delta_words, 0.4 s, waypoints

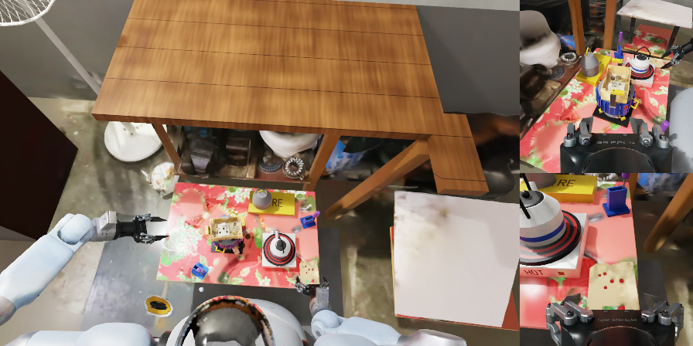R 241 1353 185, -2 76 64, 100 0 2, 99. L -321 1092 314, 71 67 21, 29 0 -96, 60. Camera 1362, 2 89 45, 100 -2 0

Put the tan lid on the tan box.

R right 1 up 2 away 1 tipaway 0 close 62 L tipaway 0 close 1
